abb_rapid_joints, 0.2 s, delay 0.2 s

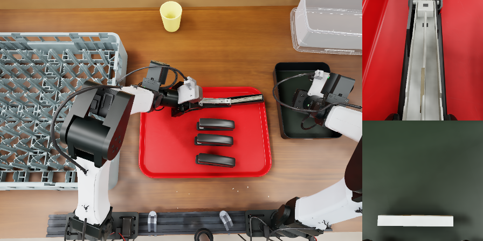R joints -22 106 46 5 -4 -5, 381 -380 18, 55 -12 -83, -26 -97 -3, 51. L joints -19 129 66 5 54 55, 371 -34 16, 2 -87 -49, -100 -2 0, 29. Camera 64 30 785, 31 0 -95, -2 -100 0
T_ROB_R: MoveAbsJ [-21.7,105.7,45.6,4.5,-4.1,-5.0], vmax, fine, tool0;
T_ROB_R: g_MoveTo 51.0;
T_ROB_L: MoveAbsJ [-18.8,129.3,66.4,5.2,54.0,54.5], vmax, fine, tool0;
T_ROB_L: g_MoveTo 28.8;

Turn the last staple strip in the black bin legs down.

T_ROB_R: MoveAbsJ [-20.5,109.5,64.6,-19.5,-2.0,-5.7], vmax, fine, tool0;
T_ROB_L: MoveAbsJ [-19.3,129.1,65.3,6.4,54.3,53.8], vmax, fine, tool0;
T_ROB_L: g_MoveTo 0.0;
